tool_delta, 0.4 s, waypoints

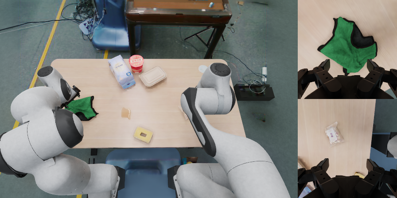R 258 805 339, 1 100 0, 3 0 -100, 85. L -455 970 434, -1 100 0, -60 -1 -80, 85. Camera 1105, 2 91 42, 100 -2 0

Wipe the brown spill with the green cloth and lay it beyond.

L495501506500501500500
